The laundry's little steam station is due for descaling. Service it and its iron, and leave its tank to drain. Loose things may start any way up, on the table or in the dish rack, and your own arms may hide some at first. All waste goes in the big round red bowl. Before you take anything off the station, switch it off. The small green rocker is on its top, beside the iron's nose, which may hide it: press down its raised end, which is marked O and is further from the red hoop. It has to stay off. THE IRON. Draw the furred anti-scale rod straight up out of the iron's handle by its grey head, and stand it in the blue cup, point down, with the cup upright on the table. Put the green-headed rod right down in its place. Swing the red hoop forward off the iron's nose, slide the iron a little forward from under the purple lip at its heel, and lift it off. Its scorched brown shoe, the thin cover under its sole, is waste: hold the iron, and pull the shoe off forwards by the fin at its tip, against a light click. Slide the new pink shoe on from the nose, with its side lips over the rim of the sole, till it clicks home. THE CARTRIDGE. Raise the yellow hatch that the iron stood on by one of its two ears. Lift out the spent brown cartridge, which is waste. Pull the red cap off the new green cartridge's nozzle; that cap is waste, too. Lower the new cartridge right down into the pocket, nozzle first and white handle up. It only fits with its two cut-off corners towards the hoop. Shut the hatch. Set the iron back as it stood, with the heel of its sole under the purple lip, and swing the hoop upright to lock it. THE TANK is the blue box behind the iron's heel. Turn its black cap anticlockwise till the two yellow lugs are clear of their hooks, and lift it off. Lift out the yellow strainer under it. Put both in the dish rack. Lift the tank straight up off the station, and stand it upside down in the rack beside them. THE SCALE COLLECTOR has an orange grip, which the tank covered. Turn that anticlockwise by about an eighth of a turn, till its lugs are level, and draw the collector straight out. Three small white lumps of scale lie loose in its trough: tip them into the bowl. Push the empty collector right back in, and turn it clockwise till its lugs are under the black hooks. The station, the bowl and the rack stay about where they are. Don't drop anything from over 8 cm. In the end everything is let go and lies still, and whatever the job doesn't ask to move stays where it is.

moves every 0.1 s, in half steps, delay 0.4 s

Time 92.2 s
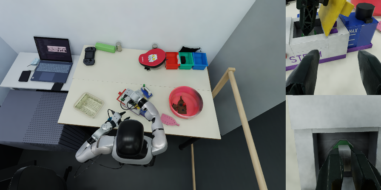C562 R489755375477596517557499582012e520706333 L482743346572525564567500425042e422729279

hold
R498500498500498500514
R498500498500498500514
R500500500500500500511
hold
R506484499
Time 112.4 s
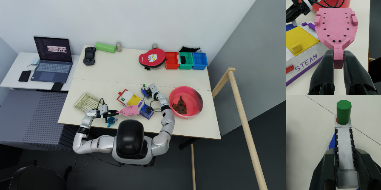C562 R515755401442548566576503565021e546718327 L468732344595526520520500402009e417723290

R499506496
R501506496
R500506498
R500506498
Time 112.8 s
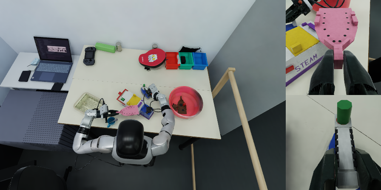C562 R515755401442548566576501565020e546718327 L468732344595526520520500402009e417723290

R500506498
R500504498
R500504498
R500504498
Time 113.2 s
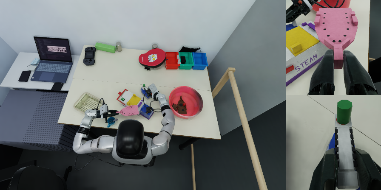C562 R515755401442548566576501566020e546718327 L468732344595526520520500402009e417723290

R500504498
R500504498
R500504498
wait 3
R500480500
R498460500 L502502500
R498424500502498502490
R493392503508496503490
R469354501519482507490
R454326498529470511490
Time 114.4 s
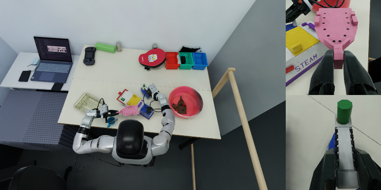C562 R515755401443550565576501565020e547717327 L468732344595526520520500402009e417723290

R437322475533452510490
R431328454533440508490
R428346421530428505490
R426364398524422502490
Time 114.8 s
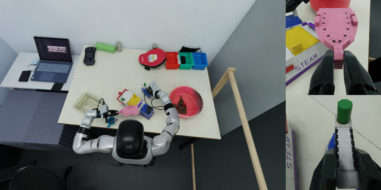C562 R515744398442553562573500569020e553712326 L468732344595526520520500402009e417723290

R444400373514418498490
R455426357509416495490
R476458354501422496490
R485474360496430497490e519498483
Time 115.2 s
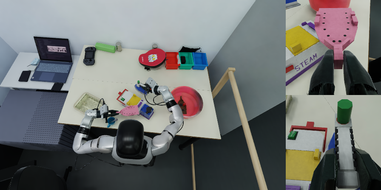C562 R505721388422546542545494589020e556702326 L468732344595526520520500402009e417723290

R492484391496448501490e514506486
R499484423500462502490
R502478466506482503490
R498476488507490505490
